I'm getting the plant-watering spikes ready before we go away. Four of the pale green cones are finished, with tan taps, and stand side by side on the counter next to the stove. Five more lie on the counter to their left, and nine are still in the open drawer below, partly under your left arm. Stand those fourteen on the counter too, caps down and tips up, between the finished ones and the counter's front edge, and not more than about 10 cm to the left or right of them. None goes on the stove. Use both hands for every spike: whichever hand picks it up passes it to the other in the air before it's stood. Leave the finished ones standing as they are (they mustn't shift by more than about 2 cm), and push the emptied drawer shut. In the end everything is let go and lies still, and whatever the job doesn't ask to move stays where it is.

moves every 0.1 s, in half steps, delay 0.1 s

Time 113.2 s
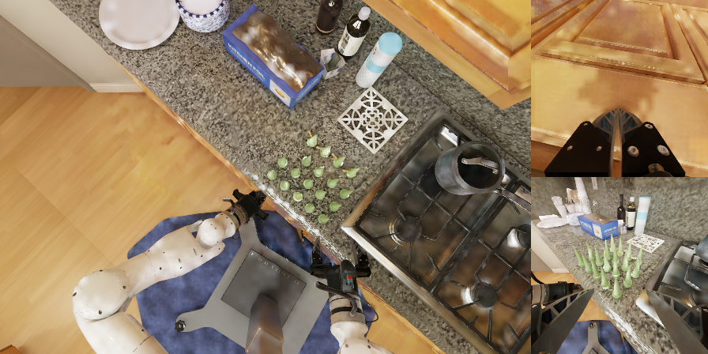C581 R549704244502558582600499498086e610680142 L504768283555565553422517560000e411669211

L511488509
L511488509
L511488509
L501482498
L492478488
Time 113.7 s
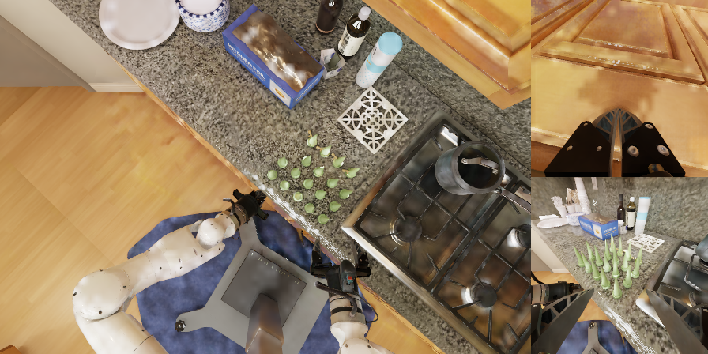C581 R549704244502557582600499498086e610678142 L503767283555564553422517560000e411668211

L470474464501500498540
L456474444500502500540
Re507484498 L456476438500502500540
Re507482498 L465476440498502499540
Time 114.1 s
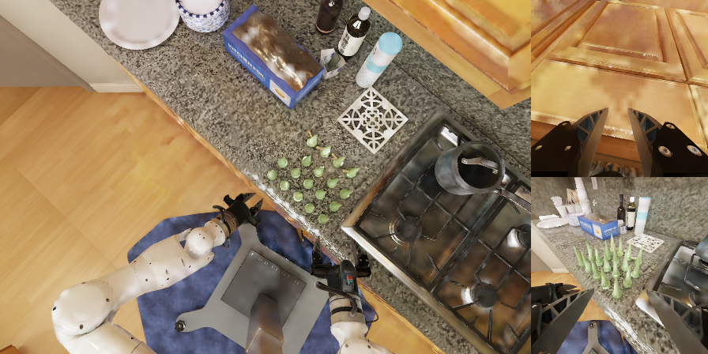C581 R549704244502558582600499498086e610678142 L495761277555563555422515560038e405662205

L477484456498502499540
L488490471498502499526
L497496485498500499510
L501500493
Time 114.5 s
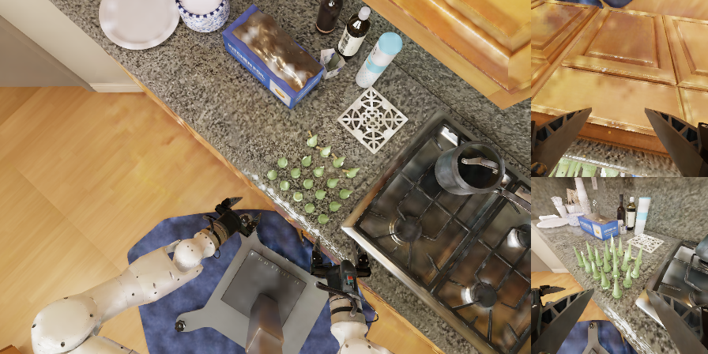C581 R549704244502557582600499498086e611676142 L490758270555563554422516561086e401656200

L504500495
L505500497
L504500498
L504500498
